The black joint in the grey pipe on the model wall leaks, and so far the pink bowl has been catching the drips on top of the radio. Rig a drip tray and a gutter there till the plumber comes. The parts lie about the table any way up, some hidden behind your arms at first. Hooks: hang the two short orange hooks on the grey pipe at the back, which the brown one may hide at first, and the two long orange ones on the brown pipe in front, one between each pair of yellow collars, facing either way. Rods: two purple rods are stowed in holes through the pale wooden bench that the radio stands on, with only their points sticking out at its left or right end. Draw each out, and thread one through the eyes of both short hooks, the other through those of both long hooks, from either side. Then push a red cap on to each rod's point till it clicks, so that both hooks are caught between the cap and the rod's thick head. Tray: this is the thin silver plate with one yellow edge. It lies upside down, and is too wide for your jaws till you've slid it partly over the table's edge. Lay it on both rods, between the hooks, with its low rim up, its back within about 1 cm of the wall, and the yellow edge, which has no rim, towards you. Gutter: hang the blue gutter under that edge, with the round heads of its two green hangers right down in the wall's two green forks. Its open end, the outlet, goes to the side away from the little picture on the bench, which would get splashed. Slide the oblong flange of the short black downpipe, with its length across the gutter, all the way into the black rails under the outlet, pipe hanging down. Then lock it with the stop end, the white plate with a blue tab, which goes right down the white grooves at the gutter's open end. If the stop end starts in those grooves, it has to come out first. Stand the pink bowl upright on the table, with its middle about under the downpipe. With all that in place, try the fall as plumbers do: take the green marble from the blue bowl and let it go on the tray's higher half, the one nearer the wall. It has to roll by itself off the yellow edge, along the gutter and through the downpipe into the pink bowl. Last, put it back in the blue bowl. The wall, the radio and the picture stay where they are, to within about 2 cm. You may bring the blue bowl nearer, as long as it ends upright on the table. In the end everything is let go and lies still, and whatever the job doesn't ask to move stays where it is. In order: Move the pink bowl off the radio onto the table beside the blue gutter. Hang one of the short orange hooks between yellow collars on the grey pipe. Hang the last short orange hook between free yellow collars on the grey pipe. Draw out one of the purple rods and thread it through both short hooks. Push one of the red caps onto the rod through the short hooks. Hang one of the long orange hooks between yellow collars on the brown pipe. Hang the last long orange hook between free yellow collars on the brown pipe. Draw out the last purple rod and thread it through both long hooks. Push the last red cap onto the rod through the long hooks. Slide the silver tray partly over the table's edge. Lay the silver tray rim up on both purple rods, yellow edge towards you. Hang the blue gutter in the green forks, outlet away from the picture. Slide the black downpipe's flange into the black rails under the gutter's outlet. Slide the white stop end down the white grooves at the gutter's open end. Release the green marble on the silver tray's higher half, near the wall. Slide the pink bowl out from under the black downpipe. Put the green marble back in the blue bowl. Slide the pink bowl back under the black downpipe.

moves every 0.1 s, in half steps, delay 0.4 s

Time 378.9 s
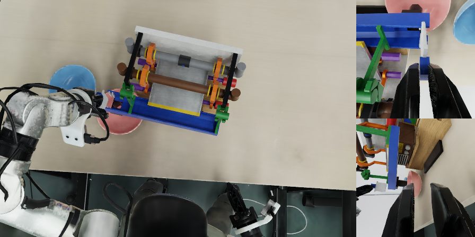C575 R533710265465512593524597497017e541687182 L458685311518589541404508526009e431641257

L502492514508496501491e499506504
L500490512506496501491
L502486512506498499491
L501484510
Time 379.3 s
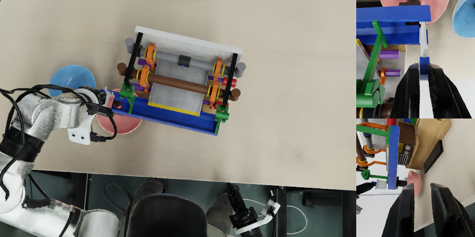C575 R533710265465512593524597497017e541687182 L459686313514588545403502525009e432641257

L501486510
L499490508
L499492506
L501496504
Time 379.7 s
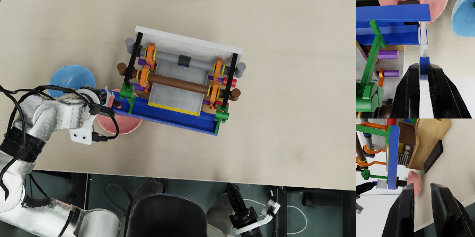C575 R533710265465512593524597497017e541687182 L459686313513588546403501525009e431641257

hold
hold
hold
hold
